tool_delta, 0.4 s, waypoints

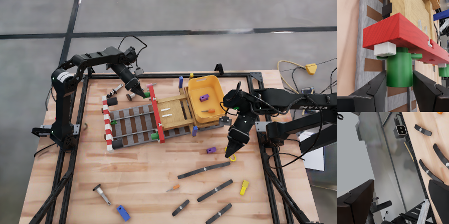R 195 762 202, -43 50 -75, 26 87 43, 57. L -132 923 523, 63 53 -56, 13 -79 -60, 25. Camera 1017, -1 90 43, 100 1 0

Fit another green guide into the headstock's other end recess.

R500500500500500500501 L507500504500500500475
